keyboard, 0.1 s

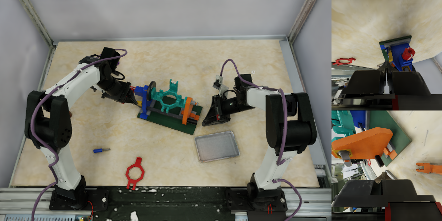R 114 899 446, -82 57 7, 57 79 21, 0. L -158 856 515, 28 96 8, 41 -20 89, 0. Camera 953, -3 87 49, 100 4 0

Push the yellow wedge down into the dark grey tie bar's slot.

L> d1 r1 w3
